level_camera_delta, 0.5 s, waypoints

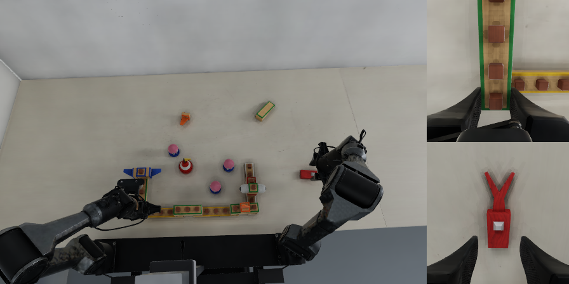R 371 962 302, -16 99 1, -7 0 -100, 49. L -241 957 158, 1 100 6, 100 -1 1, 31. Camera 1013, 1 92 40, 100 -1 0

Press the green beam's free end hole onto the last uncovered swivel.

R500500500500500500501 L498509496498500501469
